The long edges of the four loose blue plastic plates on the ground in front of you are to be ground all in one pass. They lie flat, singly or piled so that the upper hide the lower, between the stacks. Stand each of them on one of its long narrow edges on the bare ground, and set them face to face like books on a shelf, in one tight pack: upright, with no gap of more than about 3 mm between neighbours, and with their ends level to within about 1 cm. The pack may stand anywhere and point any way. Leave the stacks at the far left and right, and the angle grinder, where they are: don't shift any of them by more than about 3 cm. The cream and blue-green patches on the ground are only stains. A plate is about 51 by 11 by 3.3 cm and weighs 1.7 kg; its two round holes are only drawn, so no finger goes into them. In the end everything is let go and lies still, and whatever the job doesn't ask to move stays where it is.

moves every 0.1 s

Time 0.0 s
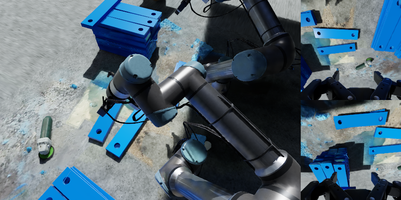C556 R541648509456586524455502411087 L459651348457587523454501411087

R495505499499502499460 L497506501500498499460
R490511499499504498460 L494511501499495497460
R480523498497508495460 L487524503498490494460
R471534497496512493490 L481535504497486492490
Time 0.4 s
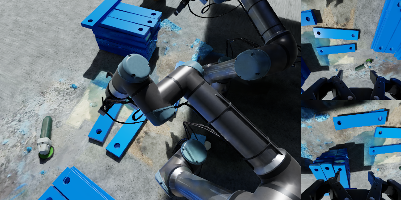C556 R539651509458588524452501412066 L458653349458588521457501410064

R459549495494517490460 L473550505496480488460
R449560494493521487460 L468562506495476485460
R441571492492524485460 L463573507494472483460
R436578491491527484460 L460581507493469481460
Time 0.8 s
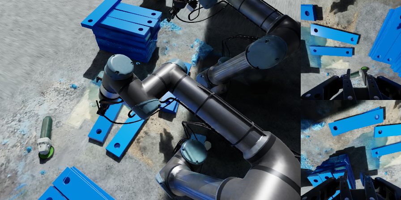C556 R528664508471593524439502421029 L450667350466593511475502403026

R433583490491528483464 L459586508493467480467
R432585489491529482479 L459588508493466480482
R432587489491529482491 L459588509493466480492
R433588489491529482493 L459589508493466480493
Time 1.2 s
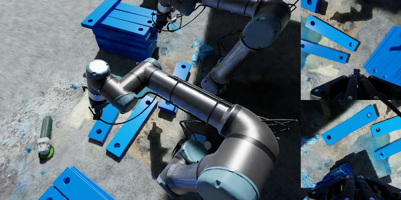C556 R512684506491597521422506437001 L441687352481598498502498400000

R433589489491529482500 L460589508493465480500
R434590489491530481500 L460590508493465479500
R435591489490530481500 L461590508493465479500
R436592490490530481500 L461591508493465479500
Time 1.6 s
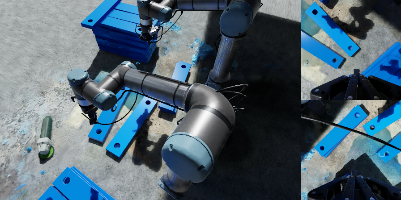C556 R496705503510599512411515457000 L431709354500599489529490405000

R437593490490530481500 L462591509493465479500
R437593490490530482500 L463591509493466479500
R438594489490529482500 L464592509493466479500
R439594489490529482500 L464592508493466479500
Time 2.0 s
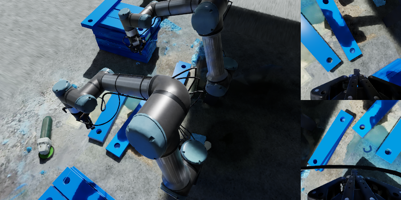C556 R481727501527596499406526479000 L422730357521597487552477418000

R440595489490529482500 L465593508493465479500
R442596490490530481500 L466593508493465479500
R443597490490530481500 L467593508493465479500
R445597490490530481500 L469593508493465479500
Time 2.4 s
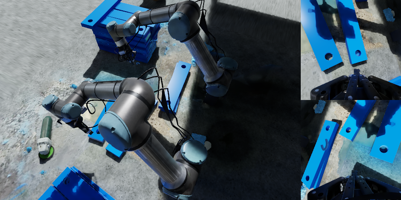C556 R467750499539591483408539499000 L414752359541591490568462437000

R449597490490529482500 L471592507493466480500
R452596491490529482500 L474591507493467480500
R461589492491526484500 L479583505493470482500
R468582494492523486500 L483576504494473484500
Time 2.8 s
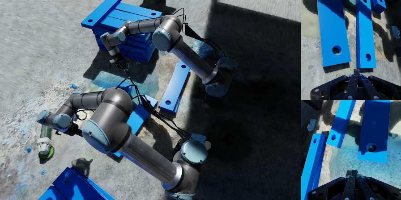C556 R455772497546582466417553516000 L407774360557582499575448459000

R478567496494519488500 L488561503495479487500
R485554497495515491500 L492549502496483490500
R492536498497510494500 L495533501498489493500
R496522499498506496500 L498521500499493496500
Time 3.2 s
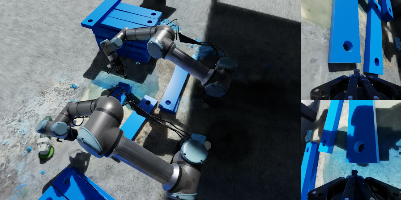C556 R451786496547577457424560524000 L405786361564577506575440472000

R498512500499503498500 L499511500499496497500
R499507500 L499506500
R499504500 L499503500
R500502500
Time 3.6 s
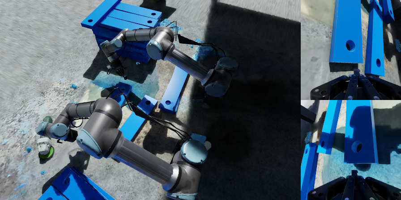C556 R450788495547576455425561525000 L405788361565576507574438475000

hold
hold
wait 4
R499508499 L499507502
R499514497500501500500 L498515503500501501500
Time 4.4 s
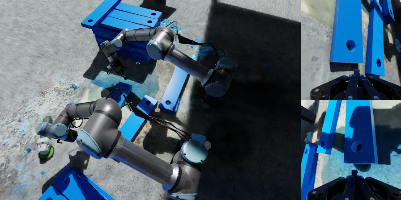C556 R451788495547576455425562525000 L405789361565575507574438475000

R499521495 L498522505
R498525493 L498526507
R498524492 L500525508
R497523490 L501522509
